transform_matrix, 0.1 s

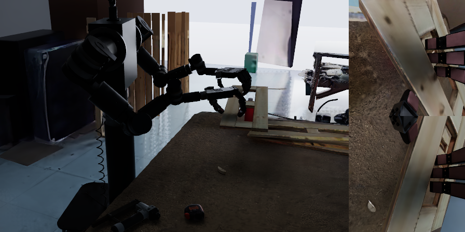R 675 -50 241, 45 81 -38, 83 -54 -16, 54, tips -43 85 161, -14 161 186, -26 177 156, -26 188 122. L 711 315 240, 2 -92 -39, -98 -9 16, 57, tips -33 -92 162, -8 -172 181, -28 -181 147, -31 -191 114. Base. Camera 624 -2008 919, -12 93 -34, 99 13 0
right matrix: 0.336 0.825 0.455 0.675 0.239 -0.541 0.806 -0.050 0.911 -0.162 -0.379 0.241; gripper: 0.054; thumb: -0.043 0.085 0.161; index: -0.014 0.161 0.186; middle: -0.026 0.177 0.156; ring: -0.026 0.188 0.122
left matrix: 0.178 -0.984 0.020 0.711 -0.385 -0.088 -0.919 0.315 0.905 0.156 -0.395 0.240; gripper: 0.057; thumb: -0.033 -0.092 0.162; index: -0.008 -0.172 0.181; middle: -0.028 -0.181 0.147; ring: -0.031 -0.191 0.114
base: 0.000 0.000 0.000

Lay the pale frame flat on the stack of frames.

right matrix: 0.335 0.825 0.455 0.675 0.240 -0.541 0.806 -0.050 0.911 -0.161 -0.380 0.241; gripper: 0.052; index: -0.014 0.162 0.187; middle: -0.025 0.177 0.156
left matrix: 0.179 -0.984 0.019 0.711 -0.385 -0.088 -0.919 0.315 0.905 0.157 -0.395 0.240; gripper: 0.056; thumb: -0.033 -0.093 0.162; index: -0.007 -0.173 0.181; middle: -0.027 -0.181 0.147
base: 0.006 0.008 -0.003
